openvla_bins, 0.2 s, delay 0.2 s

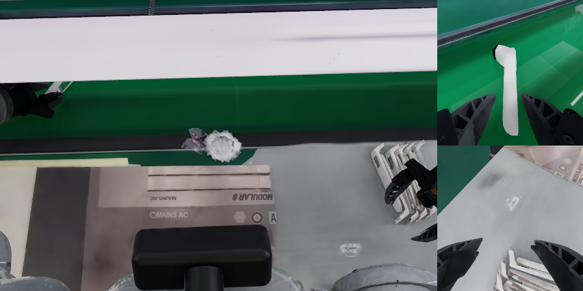R 357 138 1040, -43 59 69, -52 -78 34, 78. L -376 -123 1227, 39 -26 89, 84 50 -22, 38. Camera 1072, 0 -41 -91

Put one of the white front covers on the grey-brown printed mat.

128 128 128 128 128 128 255 128 128 128 128 128 128 127
